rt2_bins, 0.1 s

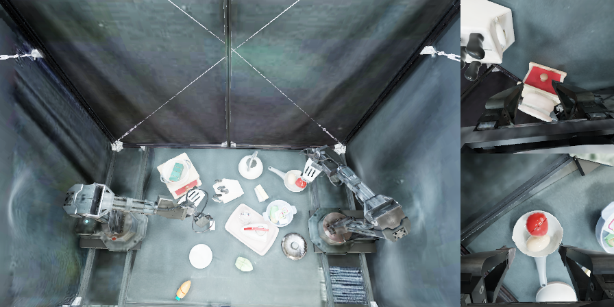R 224 -351 149, -2 -1 -100, -83 55 1, 55. L 130 158 120, 55 -3 -83, -56 72 -40, 60. Camera -228 -13 1246, 45 0 -89, 1 -100 0

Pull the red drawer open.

0 128 128 128 128 128 128 23 128 128 128 128 129 128 0
